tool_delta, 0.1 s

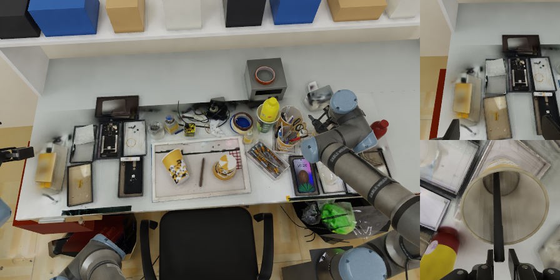R 500 1089 566, 31 92 22, -57 -1 82, 20. L -531 779 322, -6 86 50, 100 2 9, 88. Camera 1220, 0 91 42, 100 0 0

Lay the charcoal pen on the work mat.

R500498503500500500480
